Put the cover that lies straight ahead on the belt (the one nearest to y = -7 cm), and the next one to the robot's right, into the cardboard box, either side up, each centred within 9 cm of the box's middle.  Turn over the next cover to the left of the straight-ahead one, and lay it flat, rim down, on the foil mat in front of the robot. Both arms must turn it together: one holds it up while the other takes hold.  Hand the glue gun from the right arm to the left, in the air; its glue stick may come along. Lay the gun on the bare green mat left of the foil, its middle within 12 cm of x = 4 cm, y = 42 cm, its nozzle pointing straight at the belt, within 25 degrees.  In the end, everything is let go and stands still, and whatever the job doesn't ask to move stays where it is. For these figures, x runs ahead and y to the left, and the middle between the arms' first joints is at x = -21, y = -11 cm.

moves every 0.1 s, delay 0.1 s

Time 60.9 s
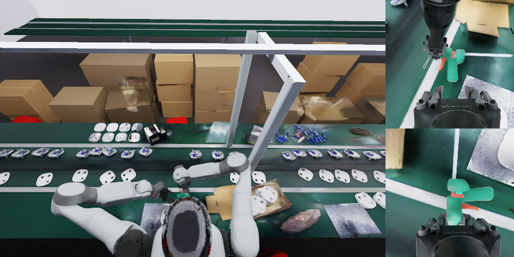C548 R489806377504599515405508470032e567693363 L471798359550585516533498406046e367680314

L511504507
L507506504
L506508504e510499515
L506509503e510499515
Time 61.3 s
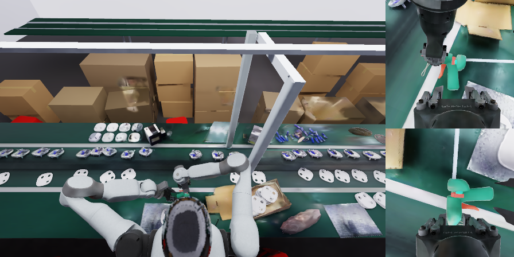C548 R489806377504599515405508470032e567693363 L476800361550585516533498406046e372680322

L503508503
L502506501
L503504502
L503505502
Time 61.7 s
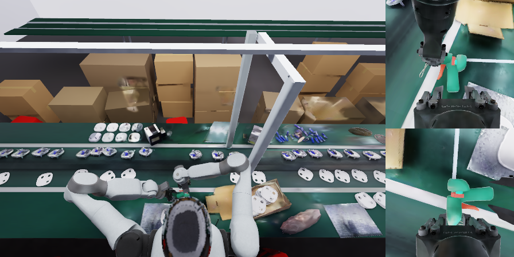C548 R489806377504599515405508470032e567693363 L477803362550585516533498406046e374680326

L503505503
L503504503
L503503502
L501501502500500500460
